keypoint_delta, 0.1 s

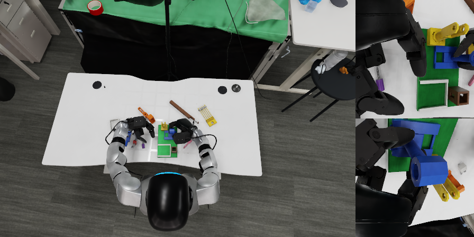R -35 1051 308, -56 78 -28, -62 -17 76, 16, tips 5 75 131, 3 98 127, -42 45 65. L -156 1001 269, 44 49 -75, -61 -45 -65, 44, tips 12 -58 128, 11 -110 133, -36 -43 60. Camera 1091, 0 93 36, 100 0 0

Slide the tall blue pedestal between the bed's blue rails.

R492501500491497512510503488t500500500i500500500 L500500500497497496504503504t500500500i500501500
